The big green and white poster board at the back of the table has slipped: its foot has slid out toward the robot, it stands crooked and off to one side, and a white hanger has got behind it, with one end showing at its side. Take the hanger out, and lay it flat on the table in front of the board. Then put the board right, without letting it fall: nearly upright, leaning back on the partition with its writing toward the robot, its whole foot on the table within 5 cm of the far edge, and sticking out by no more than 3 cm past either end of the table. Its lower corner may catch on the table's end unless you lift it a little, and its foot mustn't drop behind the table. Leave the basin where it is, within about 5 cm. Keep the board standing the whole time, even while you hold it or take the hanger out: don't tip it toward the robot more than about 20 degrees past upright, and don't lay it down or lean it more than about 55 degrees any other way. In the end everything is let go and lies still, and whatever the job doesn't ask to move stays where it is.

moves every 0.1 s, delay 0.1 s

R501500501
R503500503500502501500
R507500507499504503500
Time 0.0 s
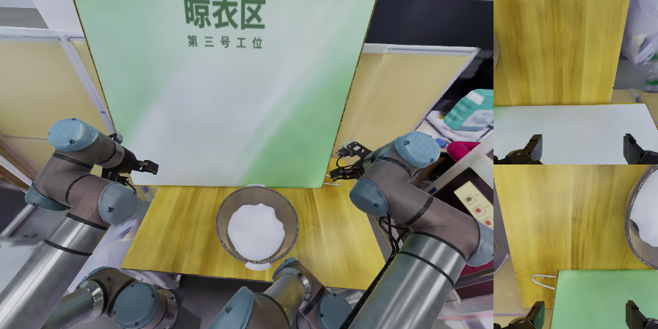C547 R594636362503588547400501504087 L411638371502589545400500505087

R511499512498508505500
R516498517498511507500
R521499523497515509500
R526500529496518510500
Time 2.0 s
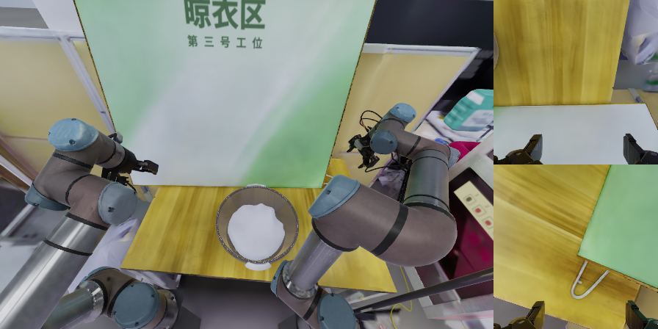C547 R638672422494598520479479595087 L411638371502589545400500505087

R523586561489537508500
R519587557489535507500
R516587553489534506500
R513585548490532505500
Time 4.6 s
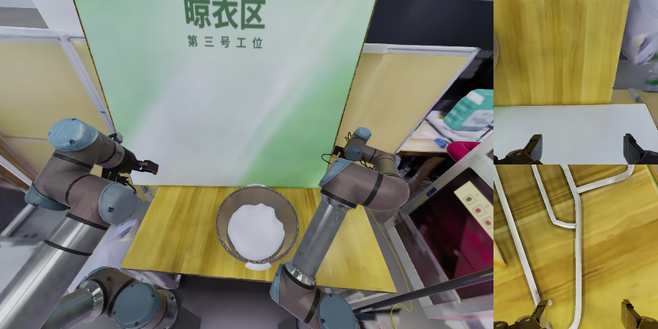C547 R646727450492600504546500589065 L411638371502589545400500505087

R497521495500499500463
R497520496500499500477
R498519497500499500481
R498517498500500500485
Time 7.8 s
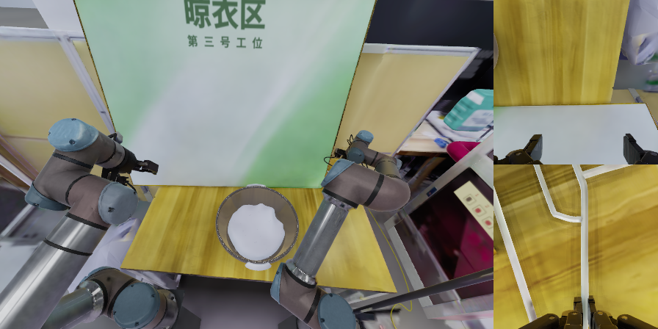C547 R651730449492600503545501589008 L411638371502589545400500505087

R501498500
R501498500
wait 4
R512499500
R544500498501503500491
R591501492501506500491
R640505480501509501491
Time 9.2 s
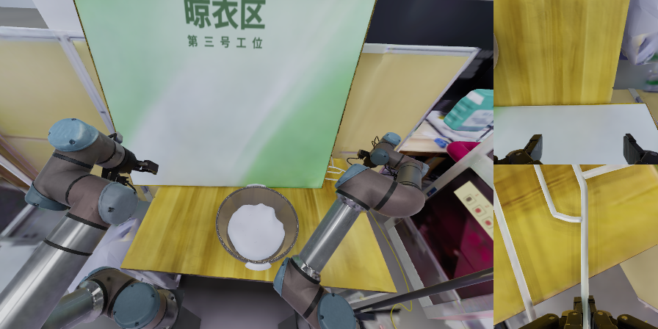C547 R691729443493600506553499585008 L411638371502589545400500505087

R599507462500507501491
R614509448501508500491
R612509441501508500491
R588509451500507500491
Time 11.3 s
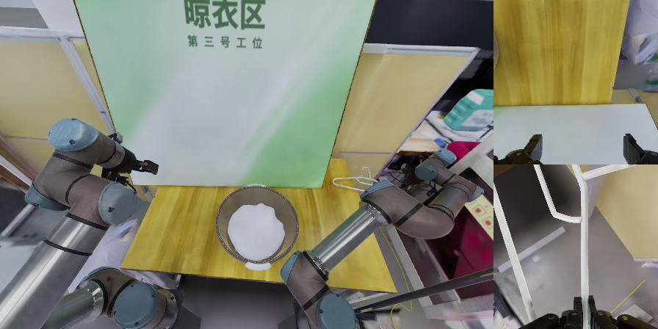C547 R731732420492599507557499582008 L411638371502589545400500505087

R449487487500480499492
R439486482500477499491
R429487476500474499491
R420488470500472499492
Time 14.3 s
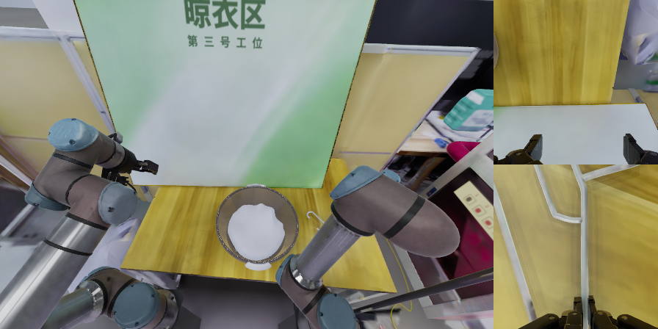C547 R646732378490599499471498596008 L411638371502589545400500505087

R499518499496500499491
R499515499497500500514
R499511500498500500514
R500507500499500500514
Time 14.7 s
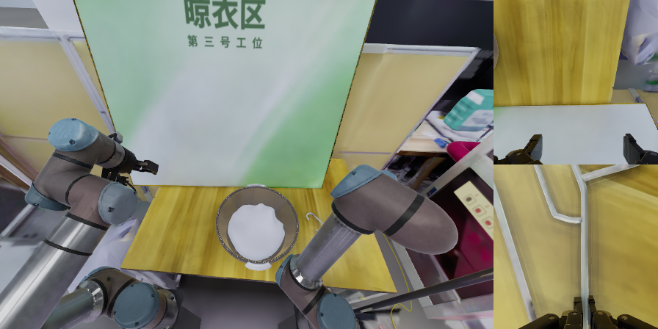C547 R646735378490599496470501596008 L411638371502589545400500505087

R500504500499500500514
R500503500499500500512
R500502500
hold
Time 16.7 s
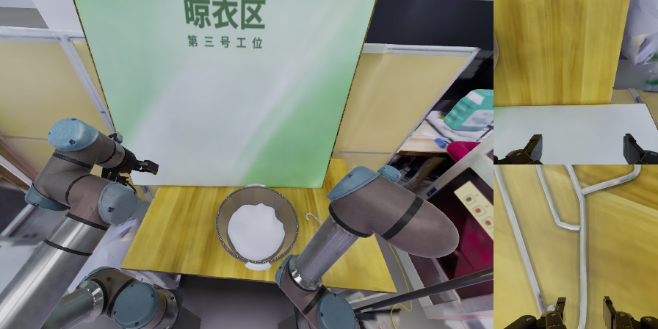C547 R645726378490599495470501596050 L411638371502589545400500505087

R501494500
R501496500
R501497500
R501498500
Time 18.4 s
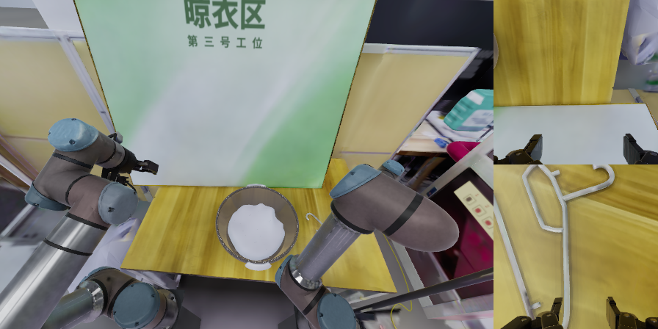C547 R645724388477597495477500597050 L411638371502589545400500505087

R476493575490518531500
R472491578487520532500
R469489578485520533500
R467488575483521532500
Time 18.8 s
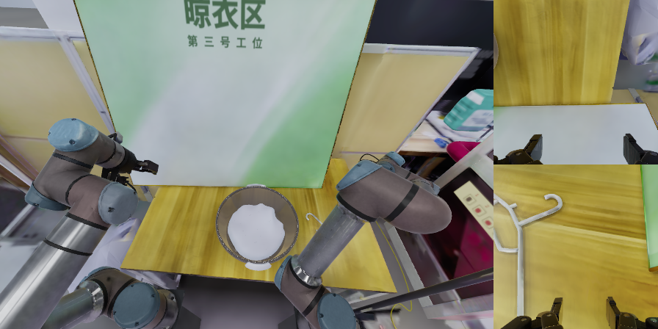C547 R639722408449586493493504600050 L411638371502589545400500505087

R467487570482520531500
R468487563482519528500
R471488555483517524500
R475491545486514520500
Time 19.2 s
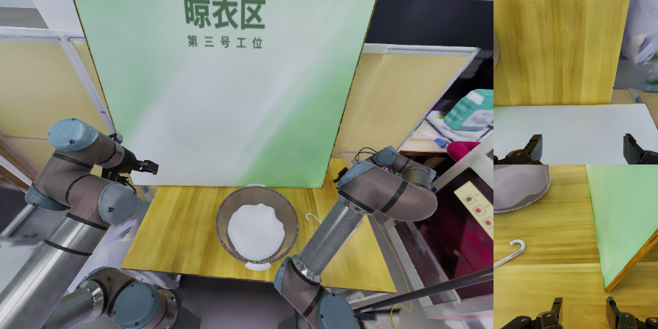C547 R633719423431572492505516598050 L411638371502589545400500505087

R481494533489511514500
R487497521493507509500
R492499512495504505500
R495500506497502503500
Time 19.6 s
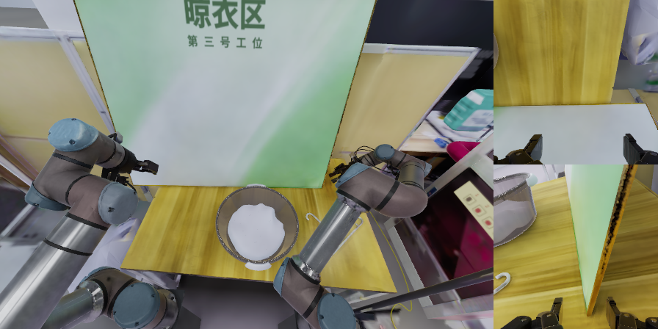C547 R629717430422563493511525596050 L411638371502589545400500505087

R497501503
R498501501
R498502501
R498502500
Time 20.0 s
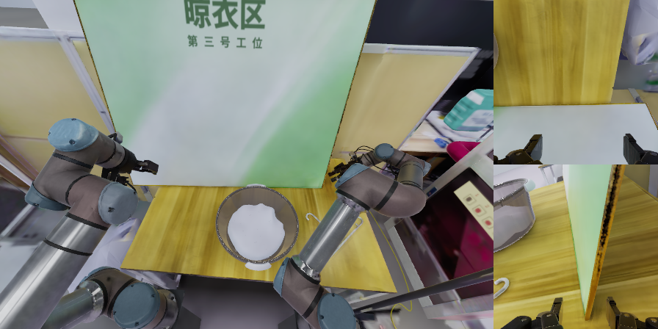C547 R628717431422562492512527596050 L411638371502589545400500505087

R499502500
hold
hold
hold
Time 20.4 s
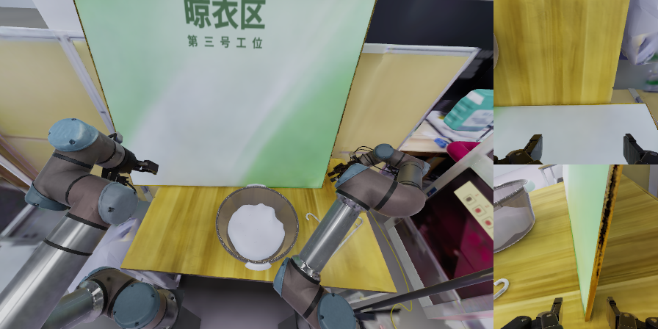C547 R628717431421561492512527596050 L411638371502589545400500505087

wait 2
R494501501 L499505504501500500460
R489503502 L499509507502500500460
R483504504 L498514511503500500460
R482503504 L498515512503500500490
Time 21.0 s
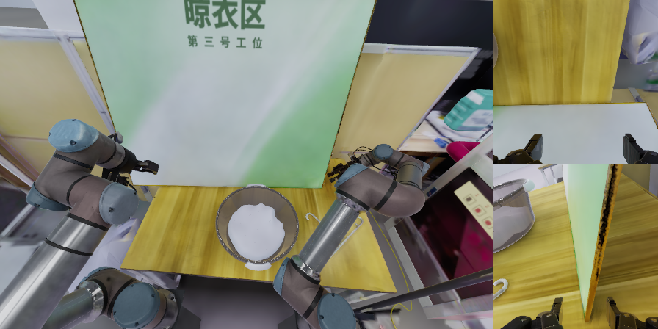C547 R626719431421561492512527596050 L411639371502589546400500505071

R481503505 L497516513504500500460
R480503505 L497517514504500500460
R479504505 L497518514504500500460
R480503504 L497517513504500500460
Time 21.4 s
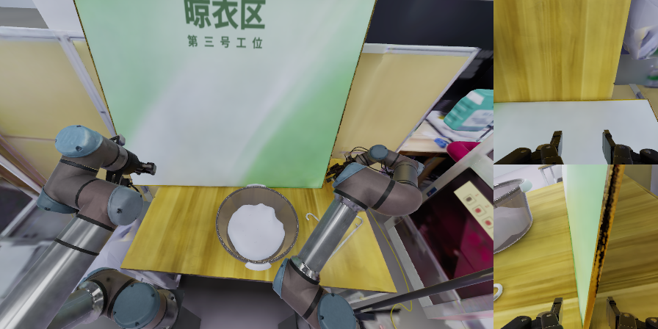C547 R622720432421561492512527596050 L411643375502587549400500505033

R485502503500500500460 L497518513504500500467
R490500502500500500460 L497518514504500500482
R495499501500500500460 L497519515504500500492
R497498501 L497517513504500500493
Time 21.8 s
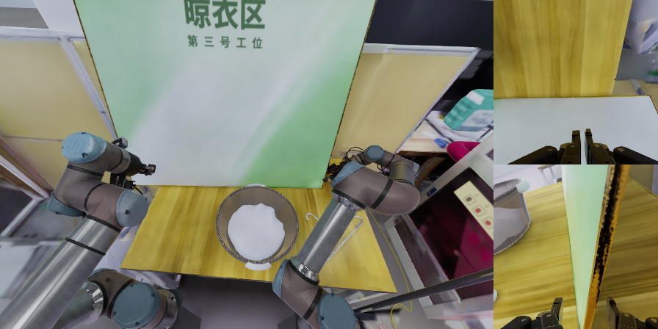C547 R618721433421561492512527595036 L410648378502585552400500505000

R499498500500500500460 L497517513504500500500
R499498500500500500471 L497518514504500500500
R500498500500500500485 L497519514504500500500
R500499500500500500489 L498517513503500500500
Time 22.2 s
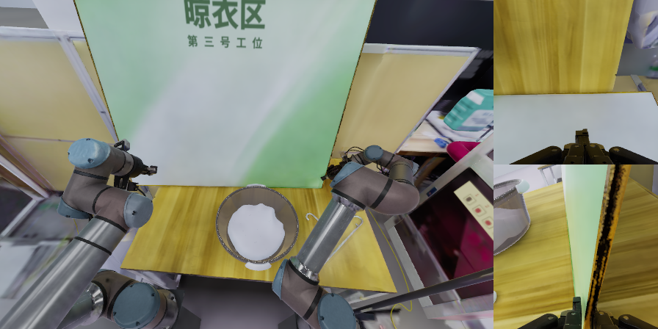C547 R618720433421561492512527596008 L409652382503584555400500505000

R506499500500501500491 L498517513503500500500
R512499499500501500491 L498517513503500500500
R518499499500501499491 L497518514504500500500
R524500500 L497519514504500500500
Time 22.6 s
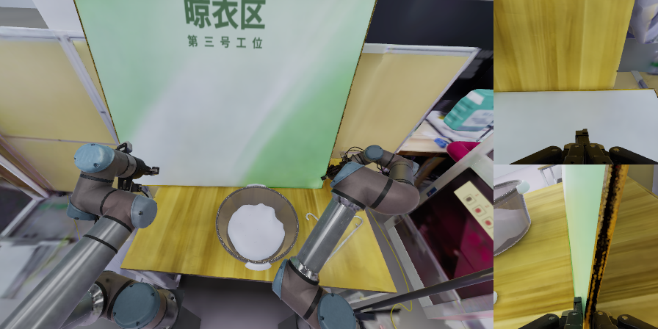C547 R619720433421561492512527595009 L409655385503582557400500505000

R526502499500502499491 L497519514504500500500
R526503499 L497519514504500500500
R527503499 L497519514504500500500
R527503499 L497519515504500500500
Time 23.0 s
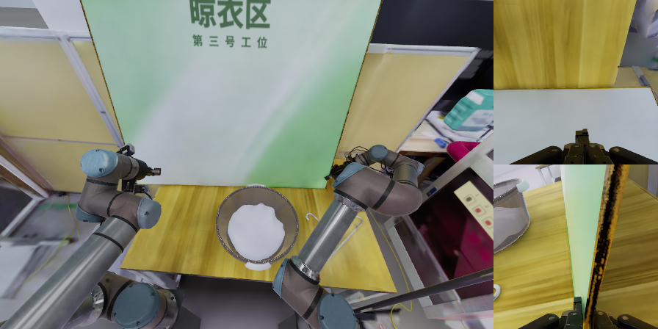C547 R625719433422562493513527595009 L408660388503580560400500505000

R527503499500502500491 L497519515504500500500
R527503499 L497518514504500500500
R527503499 L497518514504500500500
R527503499500502499491 L497519514504500499500
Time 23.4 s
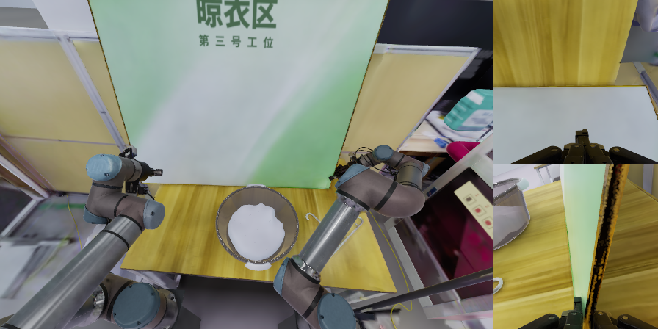C547 R631720432422562494515527595009 L408664392503578563400500505000

R527502499 L497519514504500499500
R527503498 L497519514504500500500
R527503498500502499491 L498519514504500500500
R527503498 L498519514504500500500
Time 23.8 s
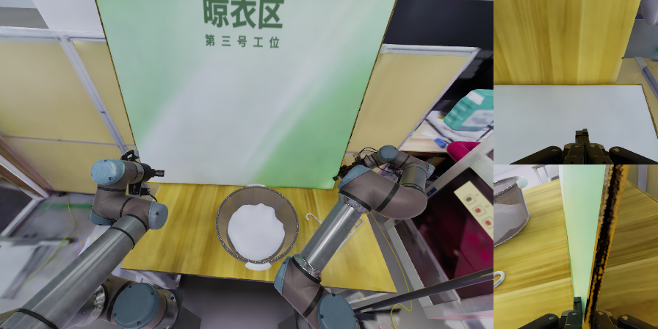C547 R637720432422562495516527595009 L407668395503576565400500505000

R527503499 L497519514505500500500
R527503499 L497519514505500500500
R527503499500502500491 L497519514505500500500
R526503499 L497518514504500500500
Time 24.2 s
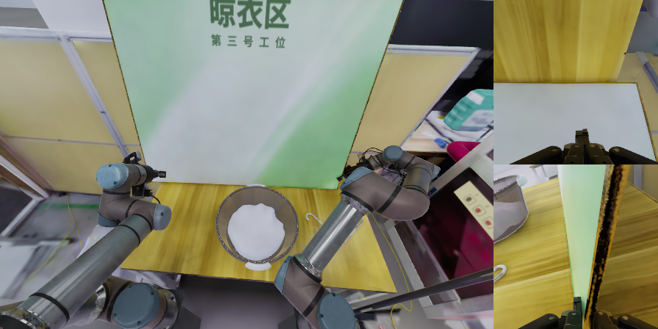C547 R643720432422563496517527595009 L407673399503573568400500505000

R526503498 L497518514504500500500
R526502498500502500490 L497518514504500500500
R525502498 L497517513504500500500
R523502499 L497516512503500500500
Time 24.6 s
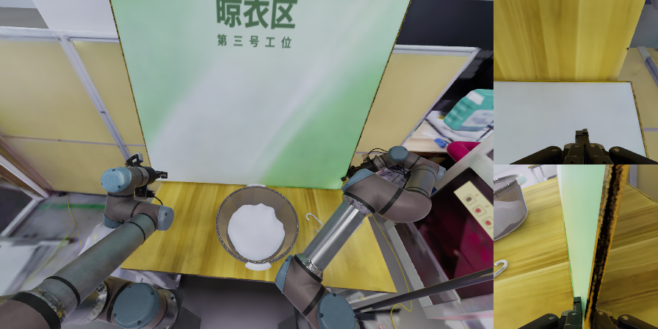C547 R648720431422563497519527594009 L406677402503571571400500505000

R521503499500502500490 L498515511503500500500
R520503499 L498514510
R517503499 L498512508502500500500
R516503499 L498511508502500500500
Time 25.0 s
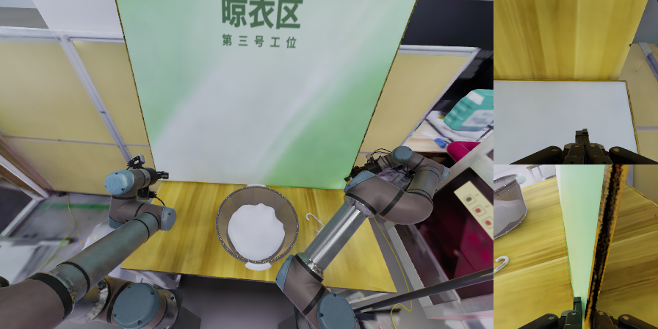C547 R653719431422563498520527594010 L406681405503569573400500505000

R514503499 L498510507
R513503499 L499509506502500500500
R512503499500501499490 L499508506
R512503499 L499508505502500500500
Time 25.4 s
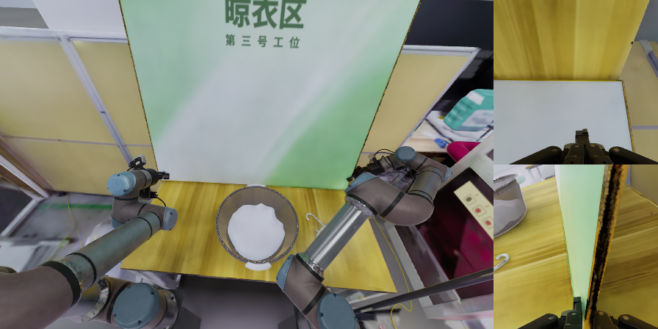C547 R656719431422563499520527594010 L405683407503568574400500505000

R511503499 L499507505
R511503499 L499507504
R510503499 L499506504
R509503499 L499506503501500500500
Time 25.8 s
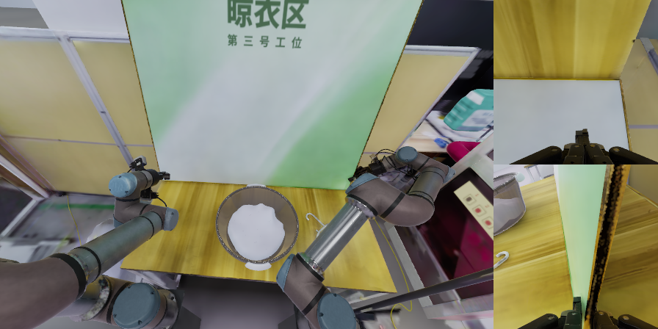C547 R658719431423564499521527594010 L405684408503567574400500505000

R508503499 L499505503
R507503499 L499505503
R507503499 L499504503501500500500
R506503499 L499504502
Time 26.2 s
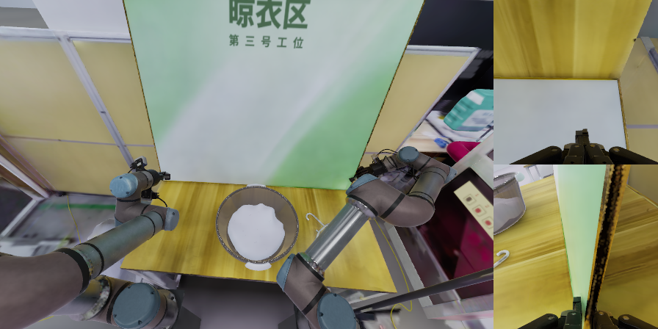C547 R659719430423564499521527594010 L405685409503566575400500505000

R506503499 L499504502
R506503500 L499504502
R506503500 L499504502501500500500
R506503500 L499504502
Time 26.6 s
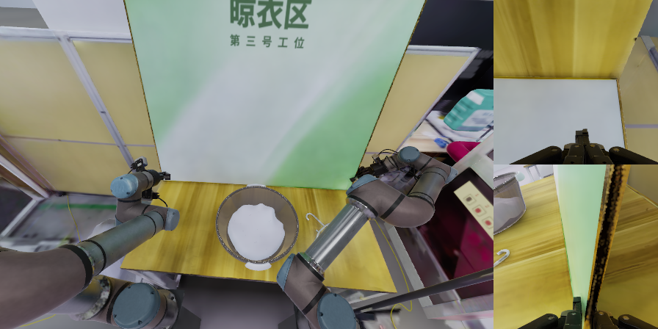C547 R660719430423564499521527594010 L405686409503566575400500505000

R506503499 L499504502
R506503499500501500490 L499504502
R506503499 L499504502
R506503499 L500504502
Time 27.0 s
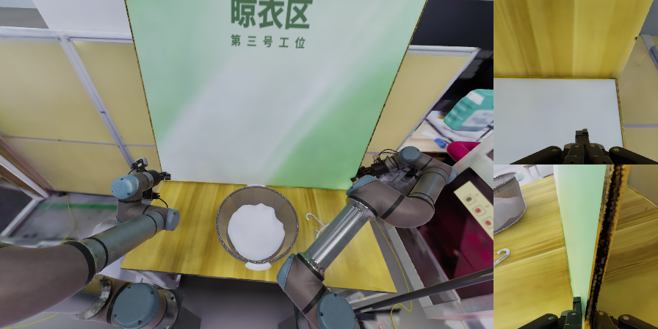C547 R661719430423564499521527594010 L405686410503565576400500505000

R505503500 L500503501
R504503500
R503503500
R502503500
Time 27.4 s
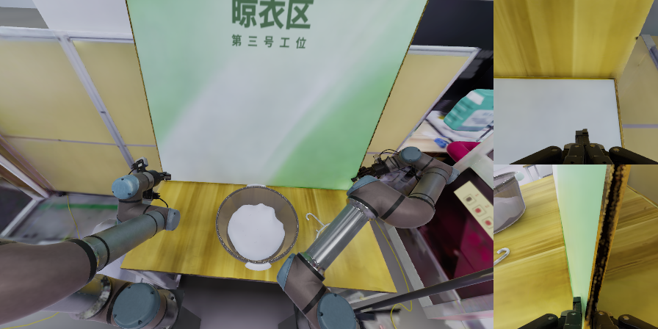C547 R662720430423564500522527594010 L405687410503565576400500505000

R502503500
R502503500
R502502500
hold
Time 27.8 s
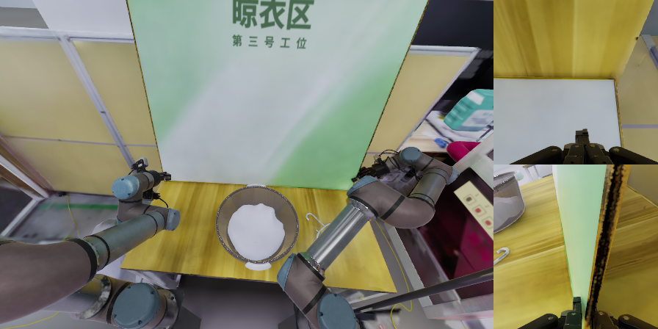C547 R662720430423564500522527594010 L405687410503565576400500505000

hold
hold
hold
hold
R500501499500500500525 L499503505502500500500
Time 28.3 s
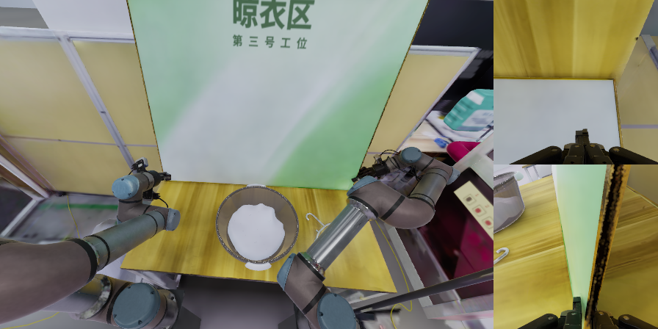C547 R663720430423564500522527594010 L405687410503565576400500505000

R499501499500500500525 L499507510
R499501499500500500525 L499507510
R499501499500500500525 L499510513503500500500
R499500499500500500522 L499510515503500499500
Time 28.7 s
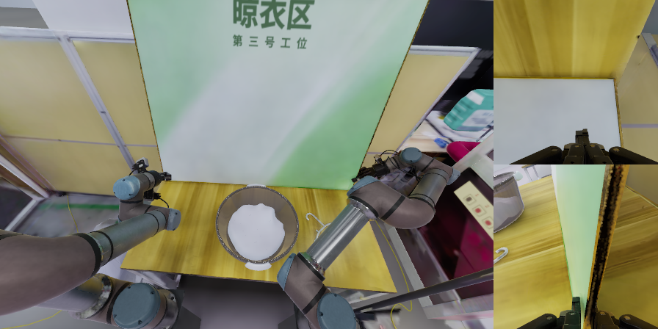C547 R663721430423563500522527594026 L405689412503564577400500505000

R499499499500499500508 L499508514503500499500
R505498500500501500500 L499508513
R511497500500503500500 L499508513503500500500
R517497500500505500500 L499508513
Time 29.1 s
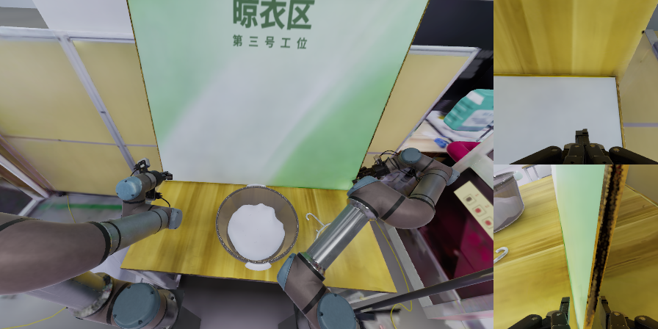C547 R664720430423564501523527594035 L405692415504562578400500505000

R517500500499505501500 L499507511
R519501498499507501500 L499507511
R520501497498510502500 L499507511502500500500
R522501496498512502500 L499507512
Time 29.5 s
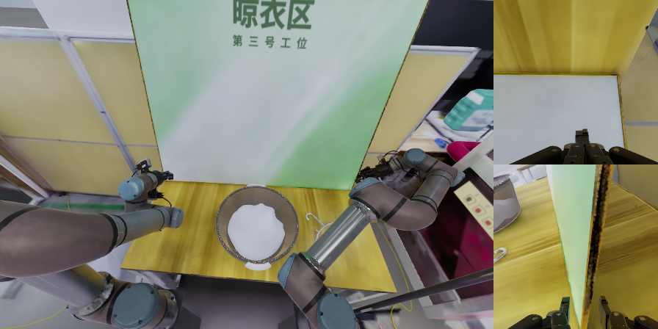C547 R668720430423563504527527592035 L405693417504561579400500505000

R520501496498512502500 L499506511
R514498492498515502500 L499508513503500500500
R509493488497518502500 L498509514503500500500
R504493487497518502500 L499509514503500500500
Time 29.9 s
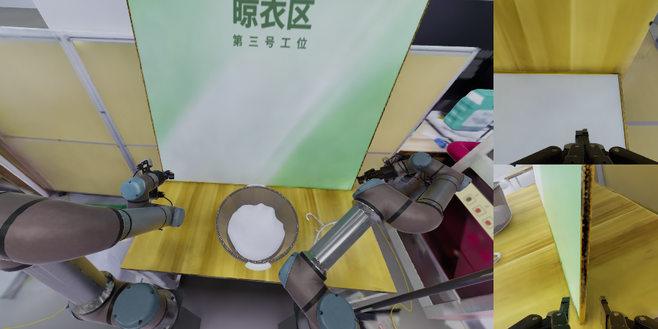C547 R672720428422562512537530588035 L404695420504560580400500505000

R499491485497520503465 L498510515503500500500
R495489485497522503465 L499511516503500500500
R494490487497520503465 L499509514
R491489489497521503490 L499510515503500500500
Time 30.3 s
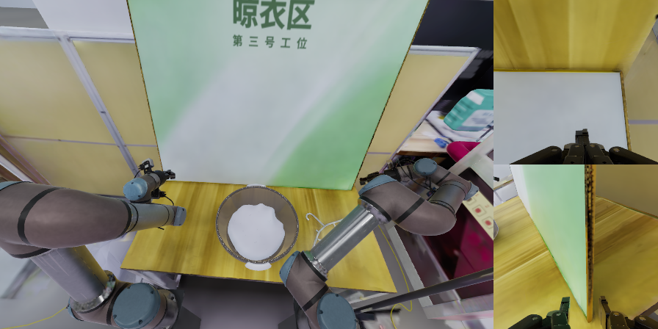C547 R672718425424561523551533580027 L404698424504558581400500505000

R488488490497522503473 L499510515503500500500
R489489492497520503487 L499509514
R486488494497520503500 L498510515503500499500
R485488495497521503500 L498510515
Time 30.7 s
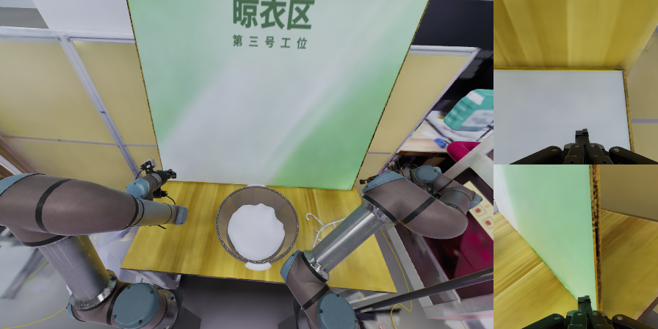C547 R669715422427560535563536569000 L404700427504557582400500505000

R485488497497520503500 L498509514503500499500
R483488499497520503500 L499510515
R482488500497521503500 L499510515503500500500
R482489501497520502500 L499510515
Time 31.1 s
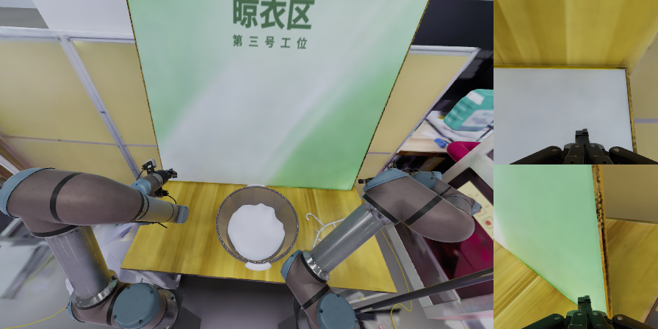C547 R665713422433559545572540556000 L404703430504555584400500505000

R481490503497521502500 L499510515503500500500
R480490505497521503500 L499510515
R480491506497520503500 L499510514503500500500
R479492508497521503500 L498510515
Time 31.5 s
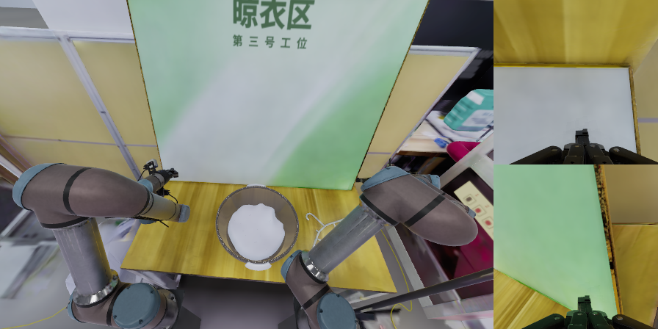C547 R661710422441559554580543542000 L404705434504553585400500505000

R479493510497521503500 L498510515503500500500
R480494510497521503500 L498510515
R481496512497520503500 L499507517
R482497513497520503500 L500505520
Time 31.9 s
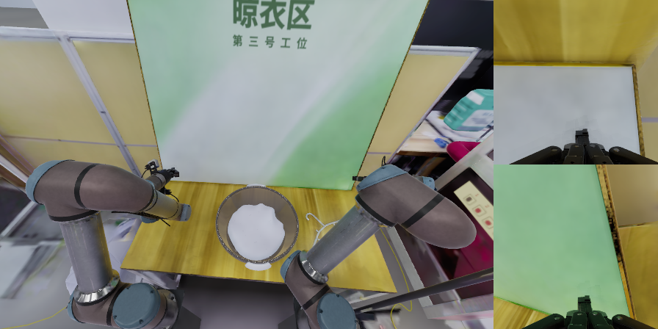C547 R656709425451560563586546524000 L403708438504551586400500505000

R482499514497520503500 L501502522
R487499512498516502500 L501501518
R491499514499511502500 L501501519
R495499516500506501500 L500500520
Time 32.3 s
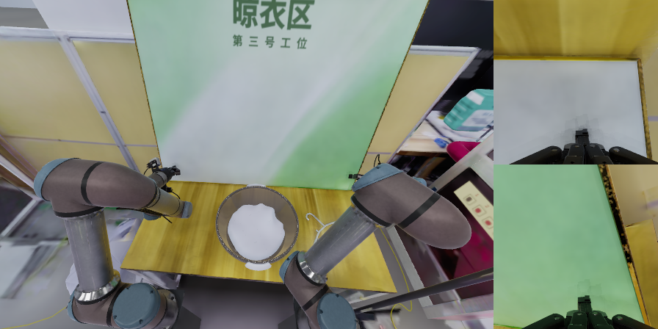C547 R653709428458560568587548511000 L404708442504551586400500505000

R498499518 L500500522
R499501521 L501500523
R501501522 L501500524
R501501522 L501501524
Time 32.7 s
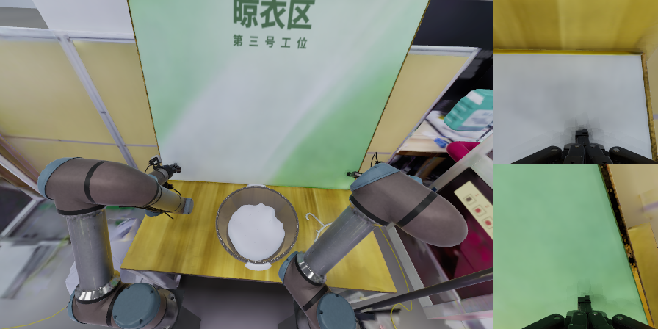C547 R652708432460560569587548509000 L404708447504551586400500505000

R501501523 L501501524
R501501523 L501501524
R501501523 L501500525
R501501523 L501500525
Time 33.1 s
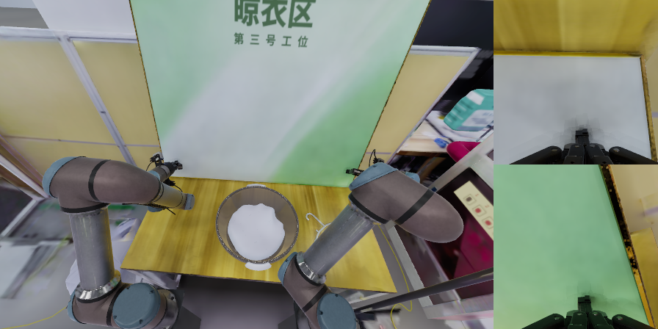C547 R653708437460560569587548509000 L404708452504551586400500505000

R501501524 L501500526
R501502523 L501500524
R501502523 L501501524
R501502523 L501501524
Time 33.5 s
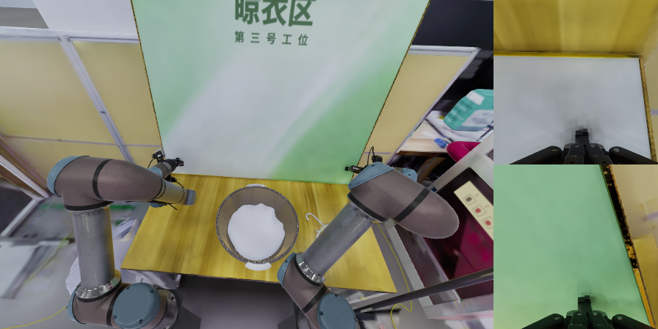C547 R653708443460560569587548509000 L405708458504551586400500505000

R502501523 L501501525
R502501523 L501501525
R502501523 L501500526
R501501523 L501500525
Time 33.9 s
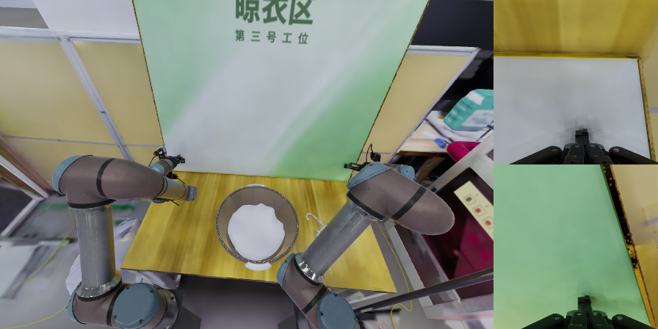C547 R653708448460560569587548509000 L405708464504551586400500505000

R501502523 L501500525
R501502523 L501500524
R501502523 L501500525
R501502523 L501501525
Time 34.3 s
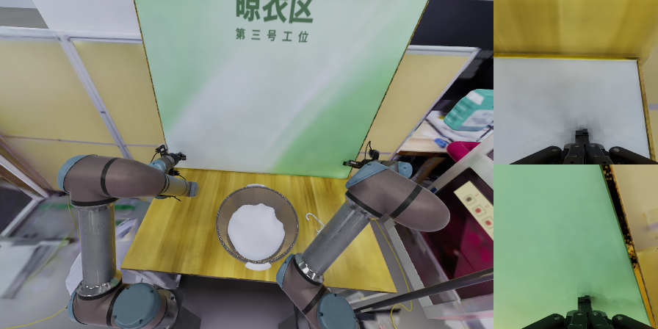C547 R654708453460560569587548509000 L406708470504551586400500505000

R501502524 L501501525
R501501523 L501501524
R501501523 L501501524
R501501523 L501500524
